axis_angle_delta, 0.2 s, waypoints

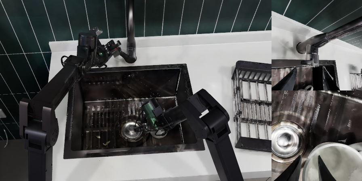R 405 -76 -141, 48 12 -87, 27 -96 1, 30. L 571 56 141, 68 -53 -51, -7 -73 68, 44. Camera -219 34 981, 58 -4 -81, -7 -100 0

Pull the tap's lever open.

right position: -0.9 -0.1 3.2; rotation: 0.43 0.88 0.19 1.2; gripper: 3.0
left position: 1.2 -1.0 -1.2; rotation: 0.24 0.97 0.04 0.8; gripper: 4.5
